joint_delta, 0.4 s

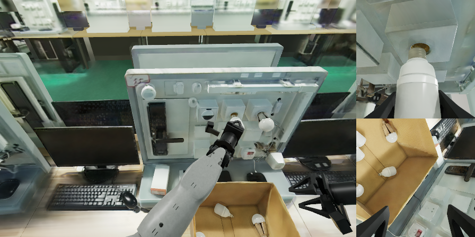R joints -38 -92 66 117 19 34 19, 425 -312 439, 23 69 -69, 43 56 71, 66. L joints 26 4 -42 -85 100 -8 -19, 707 -181 479, 85 -51 -11, 2 -18 98, 47. Torso joints -77. Base. Camera 156 59 980, 77 1 -64, 1 -100 0

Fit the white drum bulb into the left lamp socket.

R500500500500500500500501 L515493505523505511511485 B500500500
